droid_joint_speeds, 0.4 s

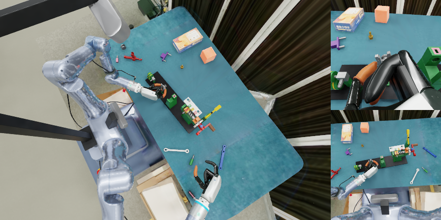R joints -28 -78 102 -91 146 50 -201, 302 -358 301, 10 100 0, 100 -10 0, 40, tips -39 90 119, -59 124 141, -43 77 79, -57 76 66, -73 78 56. L joints -43 -99 15 -81 92 79 112, 368 104 107, 86 12 -50, 14 -99 0, 31, tips 14 93 121, 35 125 142, 30 83 80, 44 81 69, 59 84 56. Camera 197 -224 1051, 12 20 -97, 87 -50 0

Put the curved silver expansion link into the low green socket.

[0.00, 0.00, 0.00, 0.00, 0.00, 0.00, 0.00, 0.58, 0.000, 0.000, 0.000, 0.000, 0.000, 0.000, 0.000, 0.000, 0.000, 0.000, 0.000, 0.000, 0.000, 0.000, 0.000, 0.03, -0.11, 0.03, 0.20, 0.01, 0.02, -0.09, 1.00, 0.000, 0.000, 0.000, 0.000, 0.000, 0.000, 0.000, 0.000, 0.000, 0.000, 0.000, 0.000, 0.000, 0.000, 0.000]
